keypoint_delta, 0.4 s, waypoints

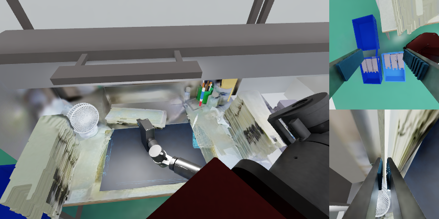R -140 667 572, -46 18 87, -1 98 -20, 6. L -559 401 19, -16 96 25, 98 17 -3, 74. Base. Head -39 45. Camera 739, 0 71 71, 100 0 0

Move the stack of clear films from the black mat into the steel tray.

R501502500502444513500558488 L501500500498501500498499500 B500500499 E500499
